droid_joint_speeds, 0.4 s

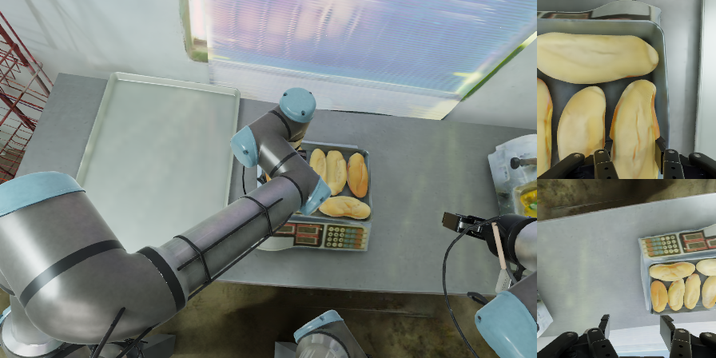R joints 37 -126 112 -95 -71 -42, 359 -419 419, 45 -7 -89, 13 99 -1, 61. L joints 45 -61 82 -112 -90 -47, 569 -80 137, 1 0 -100, -4 100 0, 48. Camera 165 26 972, 40 -9 -91, 6 -99 13

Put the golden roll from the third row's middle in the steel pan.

[0.00, 0.00, 0.00, 0.00, 0.00, 0.00, 0.30, 0.00, 0.01, 0.01, -0.02, 0.00, 0.00, 0.46]
